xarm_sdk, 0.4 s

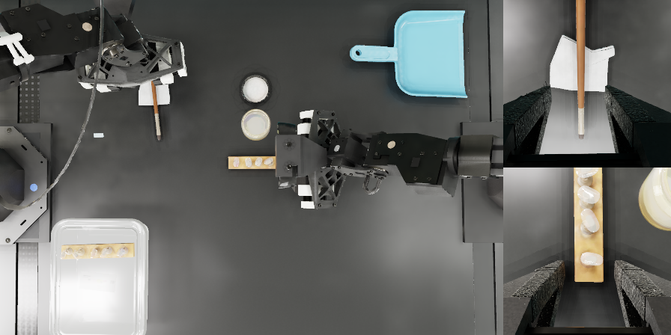R 35 -58 14, 0 54 -84, 100 -1 0, 39. L 171 177 62, -1 1 -100, 12 -99 -1, 38. Camera 1 -4 778, 3 1 -100, -1 -100 -1
right.set_servo_cartesian([34.7, -58.5, 14.3, -179.9, -32.5, 89.6])
right.set_gripper_position(564)
left.set_servo_cartesian([170.8, 177.2, 61.8, -179.2, 0.7, 7.0])
left.set_gripper_position(544)

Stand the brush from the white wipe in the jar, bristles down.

right.set_servo_cartesian([34.6, -58.1, 14.3, -179.9, -32.4, 89.8])
right.set_gripper_position(0)
left.set_servo_cartesian([168.4, 176.3, 54.7, -179.4, 0.6, 6.9])
left.set_gripper_position(483)
